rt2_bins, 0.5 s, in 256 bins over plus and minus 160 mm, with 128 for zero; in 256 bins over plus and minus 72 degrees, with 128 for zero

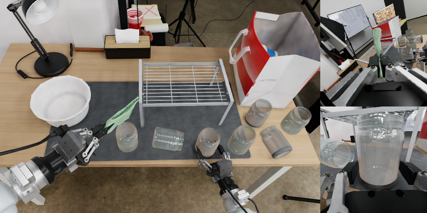R 559 -216 39, 96 27 0, 27 -96 0, 75. L 477 103 327, 70 -70 -15, -70 -62 -34, 6. Camera 153 14 857, 58 -6 -81, -5 -100 4

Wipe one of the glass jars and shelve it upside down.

0 128 131 149 125 130 130 168 128 128 128 154 104 120 255
